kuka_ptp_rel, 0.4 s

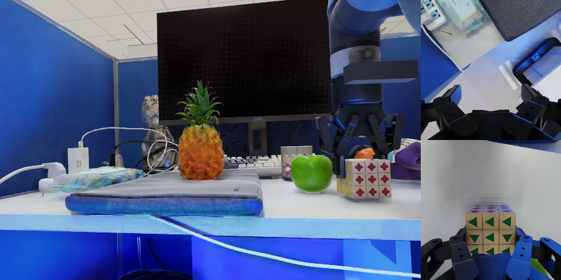R joints -193 -86 137 -141 -90 -192, 397 -262 49, 0 0 -100, 2 100 0, 54. L joints -204 -117 113 -87 -91 18, 327 300 336, 0 -1 -100, -68 -74 1, 85. Camera -51 -16 91, 100 0 3, 0 -100 -3

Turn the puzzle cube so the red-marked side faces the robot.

R: PTP_REL {A1 -0.03, A2 0.41, A3 0.23, A4 -0.64, A5 0.00, A6 -0.03}
R: GRIP(15.0)
